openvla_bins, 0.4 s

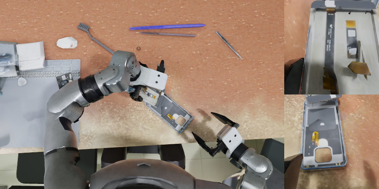R 190 92 604, -59 -52 62, 72 -69 11, 81. L 8 -20 631, 30 36 88, -34 91 -25, 74. Camera 703, -1 -15 -99

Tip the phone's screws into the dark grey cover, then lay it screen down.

128 128 128 128 128 128 255 128 127 129 119 126 128 187
